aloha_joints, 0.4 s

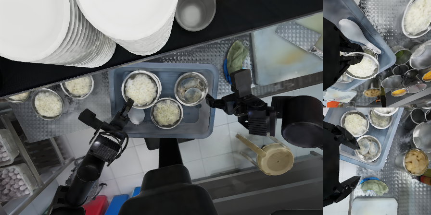R joints -34 -99 66 -142 -119 29 -47, 230 -305 189, 19 2 -98, 9 -100 -1, 99. L joints 20 41 -26 -139 101 8 64, 278 92 154, 41 -31 -86, 46 -74 49, 11. Camera 364 -81 805, -23 6 -97, -25 -97 0
[0.352, 0.710, -0.446, -2.421, 1.758, 0.138, 1.118, 0.11, -0.587, -1.720, 1.152, -2.485, -2.070, 0.507, -0.813, 0.96]

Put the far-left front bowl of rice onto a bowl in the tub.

[0.350, 0.690, -0.475, -2.365, 1.728, 0.144, 1.069, 0.00, -0.587, -1.720, 1.152, -2.485, -2.070, 0.507, -0.813, 0.95]
